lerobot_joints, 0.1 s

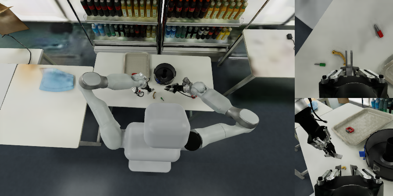R joints -148 -18 96 111 79 -22 -25, 446 -111 149, 25 73 -64, 84 -49 -23, 24. L joints -48 -61 102 -104 59 -32 10, 449 14 78, 14 -33 -94, 76 64 -11, 17. Camera -42 17 1303, 32 2 -95, 3 -100 -1
{"right_j1.pos": -148.0, "right_j2.pos": -17.9, "right_j3.pos": 96.1, "right_j4.pos": 110.5, "right_j5.pos": 78.7, "right_j6.pos": -22.4, "right_j7.pos": -24.8, "right_grip.pos": 27, "left_j1.pos": -48.4, "left_j2.pos": -60.7, "left_j3.pos": 101.8, "left_j4.pos": -104.5, "left_j5.pos": 59.1, "left_j6.pos": -32.4, "left_j7.pos": 10.0, "left_grip.pos": 19}

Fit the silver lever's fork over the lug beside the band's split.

{"right_j1.pos": -143.7, "right_j2.pos": -18.5, "right_j3.pos": 95.5, "right_j4.pos": 112.5, "right_j5.pos": 84.4, "right_j6.pos": -28.3, "right_j7.pos": -24.8, "right_grip.pos": 26, "left_j1.pos": -49.6, "left_j2.pos": -59.5, "left_j3.pos": 100.9, "left_j4.pos": -104.6, "left_j5.pos": 51.6, "left_j6.pos": -33.0, "left_j7.pos": 13.0, "left_grip.pos": 0}
